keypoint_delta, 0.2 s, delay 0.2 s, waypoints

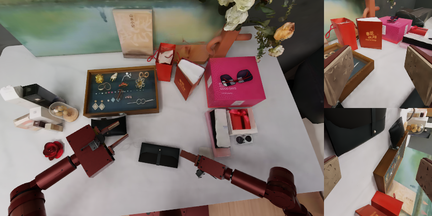R 96 578 6, -80 46 39, -47 -88 9, 71. L -144 483 85, 76 21 62, 63 0 -78, 48. Camera 683, 0 95 33, 100 0 0

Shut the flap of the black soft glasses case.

R524437490505506503499499502 L500500500503500496497501503
